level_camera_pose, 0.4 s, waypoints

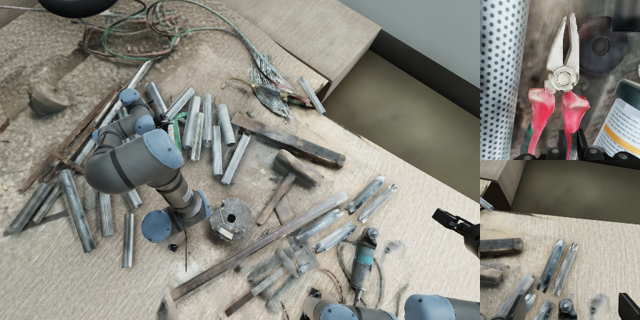R 552 713 84, 22 86 46, 89 1 -45, 87. L -379 1223 543, 17 98 -11, 85 -9 52, 14. Camera 1258, 0 95 33, 100 0 0
R638678271522586546589501455087 L405806386517598489585491552014

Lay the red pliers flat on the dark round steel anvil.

L420784373517598490583491556000
